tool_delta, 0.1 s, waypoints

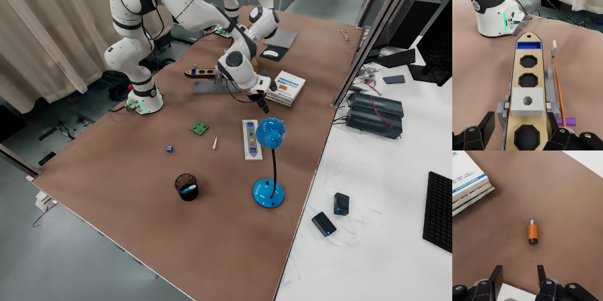R 192 717 786, 48 86 17, 34 0 -94, 44. L -7 672 1122, -72 69 -5, -5 2 100, 64. Camera 849, -1 81 59, 100 1 0

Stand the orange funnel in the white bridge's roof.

R514515548501504499500 L501506497498501499499
